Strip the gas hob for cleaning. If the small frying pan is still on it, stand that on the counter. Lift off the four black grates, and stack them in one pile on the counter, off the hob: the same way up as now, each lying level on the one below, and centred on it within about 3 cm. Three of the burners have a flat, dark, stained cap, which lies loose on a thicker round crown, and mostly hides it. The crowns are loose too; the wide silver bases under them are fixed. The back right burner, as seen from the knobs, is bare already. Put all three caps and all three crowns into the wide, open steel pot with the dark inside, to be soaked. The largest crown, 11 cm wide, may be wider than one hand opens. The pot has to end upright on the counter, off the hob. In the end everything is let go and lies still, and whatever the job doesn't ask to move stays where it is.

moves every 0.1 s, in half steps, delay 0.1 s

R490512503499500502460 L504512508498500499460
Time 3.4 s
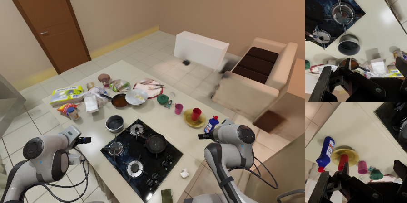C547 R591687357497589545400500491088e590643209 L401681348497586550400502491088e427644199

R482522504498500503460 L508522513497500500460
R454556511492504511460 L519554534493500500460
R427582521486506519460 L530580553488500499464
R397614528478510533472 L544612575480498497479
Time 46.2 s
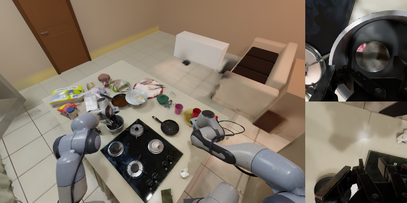C547 R583731366500600500455500411035e612621259 L421774430519598491409521535080e412655329

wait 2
L499486502
L496472502
L492448504
L489426502
L484392498500496500500
L479368492502490501500
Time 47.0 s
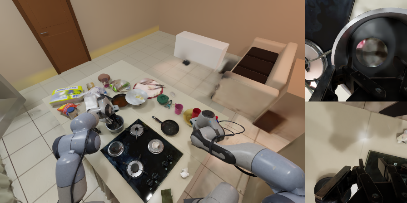C547 R583731366500600500455500411035e612621259 L421770431519598491409521535080e412654328

L482376454501474506507
L489394414501462508507
L503444360500444513507
L515482319501430516500
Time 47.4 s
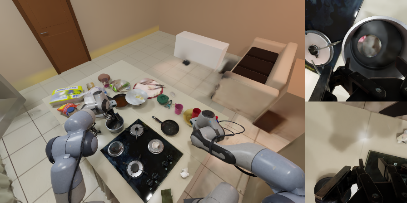C547 R583731366500600500455500411035e612621259 L419752429517598495404518522087e413643320

L523508292501420518500
L525518279500414520500
L521514288500420520500
L516508305500428517500
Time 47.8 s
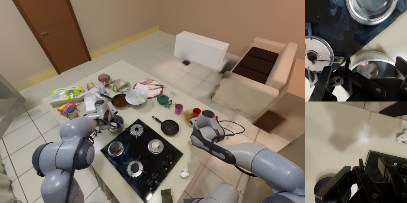C547 R583731366500600500455500411035e612621259 L423754405509600498402508482088e418629304

L509502337500446513500
L505498366501460508500
L499496404504474505500
L496494432505482504500
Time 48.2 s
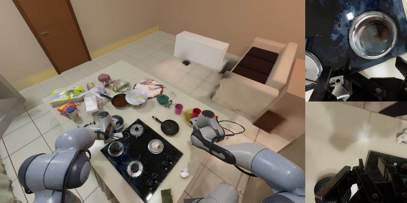C547 R583731366500600500455500411035e612621259 L427756384502600497410501457088e421621290

L494492458503490502500
L494490475504494501500
L494490485
L493490490
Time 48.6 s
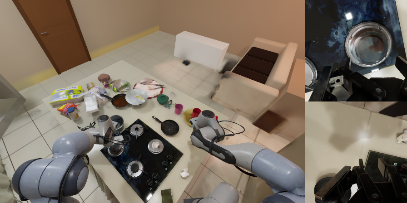C547 R583731366500600500455500411035e612621259 L427757377501600498413499451088e422620285

L493490490
L493490490
L494490491
L497492490
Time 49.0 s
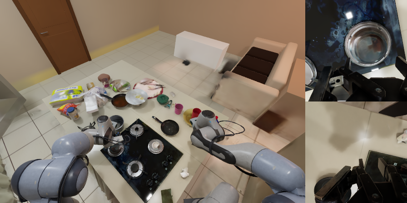C547 R583731366500600500455500411035e612621259 L426756376501600499413500451088e422619284

L499494494
hold
hold
L500504503
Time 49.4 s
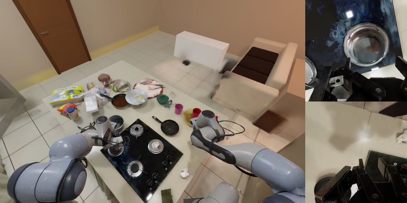C547 R583731366500600500455500411035e612621259 L426755375501600500413500450088e422619281

L500504503
L500504503
L500504503
L500504503
L500504503
L500504503
L500504503
L502518504
L503532502
L503558502
L503580500
L503578500
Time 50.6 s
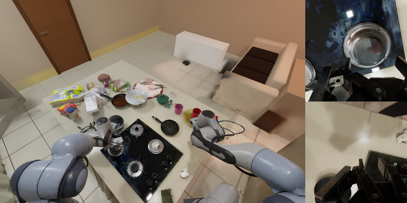C547 R583731366500600500455500411035e612621259 L426759375501600500413501450088e422620284

L503568500
L502548501
L500532503
L499520504
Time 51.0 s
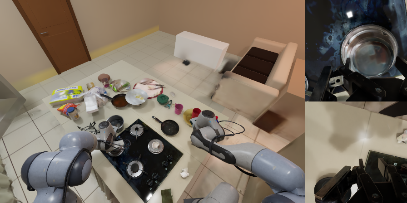C547 R583731366500600500455500411035e612621259 L427770375501600499413501450088e422622292

L499516504
L499510504
L499506504
L499504504
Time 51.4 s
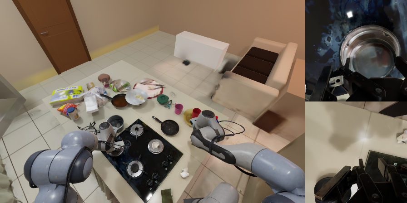C547 R583731366500600500455500411035e612621259 L427772375501600500413501450088e422623294

L499502504
L499500504
L499500504
L499500504499500502476
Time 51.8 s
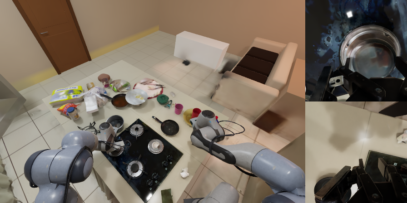C547 R583731366500600500455500411035e612621259 L427772375501600500413501450088e422623294

L499502504500500500476
L500502503498500499477
L500502500498500499485
L500502500498500499485
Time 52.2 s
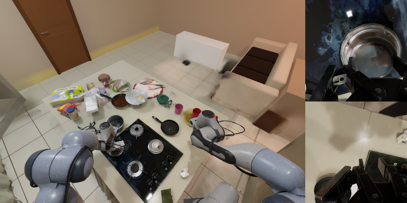C547 R583731366500600500455500411035e612621259 L427772375501600500413500450079e422624295

L500502497498500499485
hold
hold
hold
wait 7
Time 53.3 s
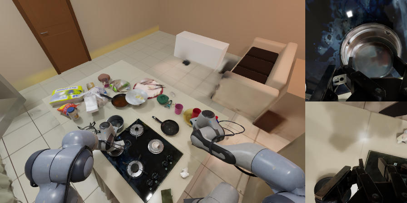C547 R583731366500600500455500411035e612621259 L427772376501600500414500450079e422624295

hold
hold
hold
hold
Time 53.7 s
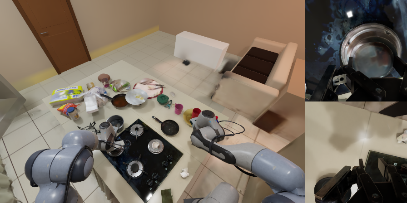C547 R583731366500600500455500411035e612621259 L427772376501600500413501450079e422624295

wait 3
L500490497
L500480497
L500446497
L500412500500502500490
L499374524505520496490
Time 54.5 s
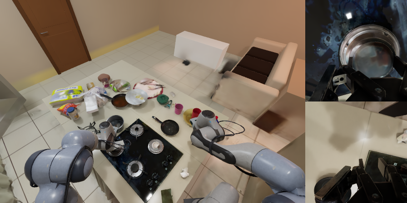C547 R583731366500600500455500411035e612621259 L426772374501600497413499450079e422623294

L499344552510538493490
L494362598514562488490
L489396634514578485490
L487438665510588483490
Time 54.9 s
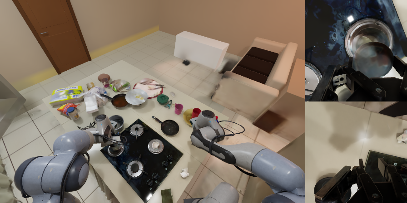C547 R583731366500600500455500411035e612621259 L425756381505600497405504470079e421621289

L486470686506594482490
L486492699503588482490
L488500706501580486490
L493506690501554488490
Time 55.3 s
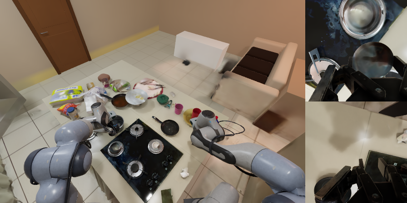C547 R583731366500600500455500411035e612621259 L422751402513599494403514517079e418627301

L496504672502532494490
L497518638504514498490
L499528609504506501490
L498538576505504504490
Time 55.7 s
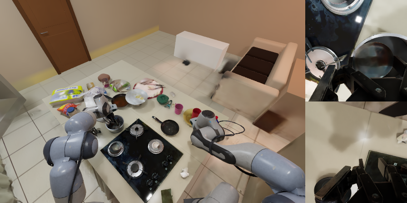C547 R583731366500600500455500411035e612621259 L421756421517598490408519534079e415640318

L499542552505502504490
L500534537505502504490
L500526533506502505490
L502518531509502504490
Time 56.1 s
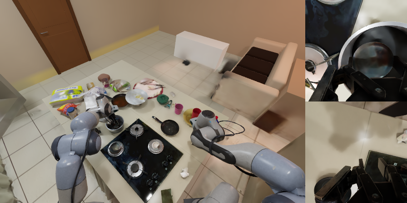C547 R583731366500600500455500411035e612621259 L420768427518598488408521534079e414650326

L502516531509500504490
L501510528509500504490
L501504528509500504490
L501492528509502504490
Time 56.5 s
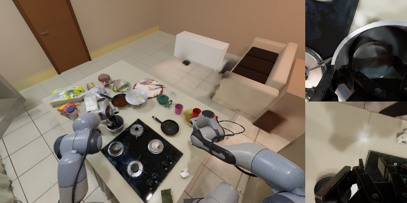C547 R583731366500600500455500411035e612621259 L420774427518598488408521534079e414653328

L503482530509502504490
L503474530509500504490
L502470531509500504490
L503470530509500504490
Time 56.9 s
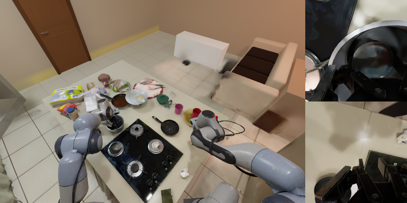C547 R583731366500600500455500411035e612621259 L420776427518598488409521535079e414655329

L501472528509500504490
L502476521506500505514
L499482512504500505507
L498488503502500504507
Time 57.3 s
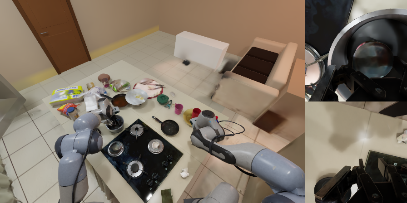C547 R583731366500600500455500411035e612621259 L421774431518598492409520536081e414654329

L497494498
L498498493
L499502492
L502504491
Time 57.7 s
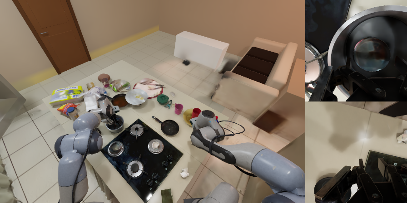C547 R583731366500600500455500411035e612621259 L420772432517598493409518536086e414654329

L502504491
L500502493
L501500496
hold
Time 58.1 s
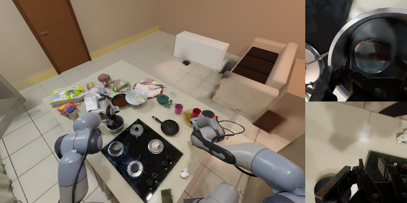C547 R583731366500600500455500411035e612621259 L420773431517598492408518536086e414654329

hold
hold
hold
hold
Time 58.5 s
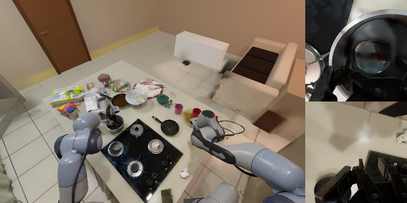C547 R583731366500600500455500411035e612621259 L420773431516598492408518536086e414653328

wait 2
R487502500 L499488502
R474504501500498500500 L496474502
R435512507502494501500 L492448504
R400520510500490503500 L490428503
R355530517501486506500 L483398492495496496500
R327538521498484506500 L478378483493492492500
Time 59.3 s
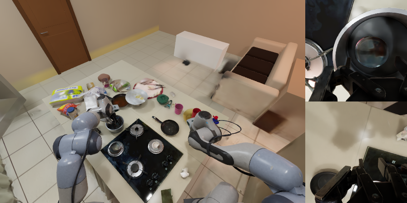C547 R575731366500600502460502408035e611620261 L420766432516598494408518536086e414650326

R314544526498482503500 L474396441490480480464
R313548530498480503500 L477424403488470469464
R315548537499478502500 L486472355487454450465
R317546541499474502500 L493508322487446438481
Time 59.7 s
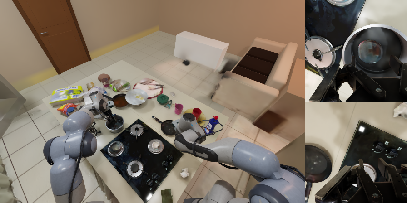C547 R549735367495600503471501404035e603618271 L416752425525597492407526525062e412642319

R318546544499470502500 L496524305494440431500
R316546545499468502500 L494528304503438430500
R316546545500468503500 L495522316507442438500
R315548547500466503500 L495516329511446446500
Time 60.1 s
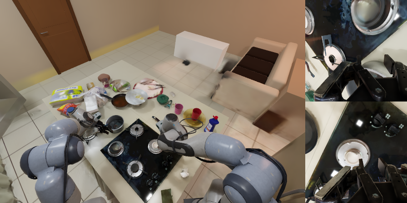C547 R522740369491600501486500401035e585617282 L415756398558582499419558494050e405632306

R314550546500466503500 L498506366512458461500
R311550546502466504500 L499500394514468471500
R309552545501468506500 L501492436513478482500
R307554541499468504500 L501486466514486488500
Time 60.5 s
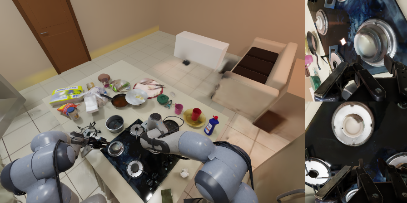C547 R497745372488599500504501400035e564621289 L414761374572568514435573479050e403626295

R308554539498470506500 L499480494513492492500
R310554538496472505500 L496478512512494494500
R321552536495476504500 L494478521511496496500
R332550534493478502500 L493478522511496496500
